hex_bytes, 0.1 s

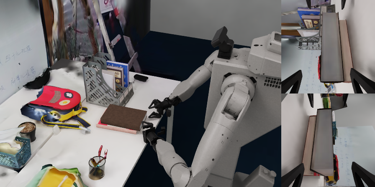R 63 1296 1671, -79 3 -61, -5 -100 1, 76. L 20 1295 1516, -46 4 89, 5 100 -3, 78. Base. Camera 1360, 0 56 83, 100 0 0

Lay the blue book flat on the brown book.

7DD83B7457DC7C88533397A67D77707ED7EE7F121C800800800
